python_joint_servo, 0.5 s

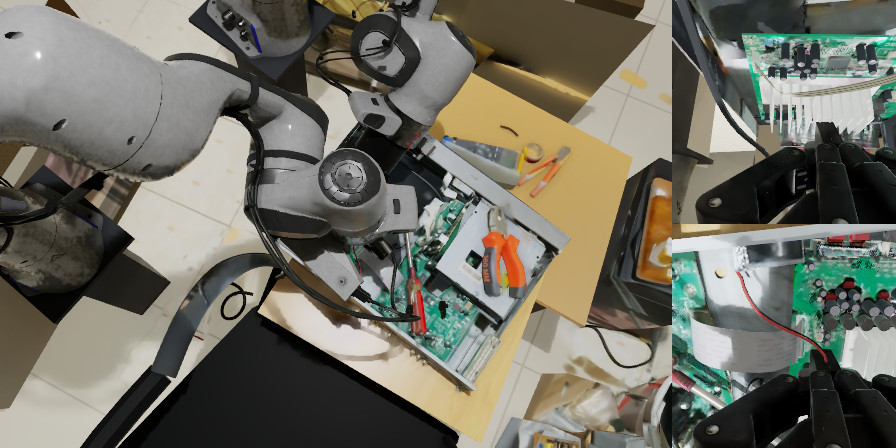R joints 35 17 4 -134 6 156 -51, 413 38 53, 3 9 -100, -99 11 -2, 3. L joints -111 -51 110 -158 0 170 98, 348 57 59, -9 -74 -66, 99 -11 0, 1. Camera 526 -175 959, -17 22 -96, 79 61 0
right.servo_j([0.617, 0.304, 0.065, -2.346, 0.100, 2.728, -0.893])
right.gripper.move(0.003)
left.servo_j([-1.938, -0.898, 1.914, -2.761, 0.008, 2.962, 1.719])
left.gripper.move(0.001)

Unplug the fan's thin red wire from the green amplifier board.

right.servo_j([0.592, 0.277, 0.075, -2.278, 0.128, 2.554, -0.892])
right.gripper.move(0.017)
left.servo_j([-1.938, -0.895, 1.920, -2.763, 0.012, 2.964, 1.725])
left.gripper.move(0.000)
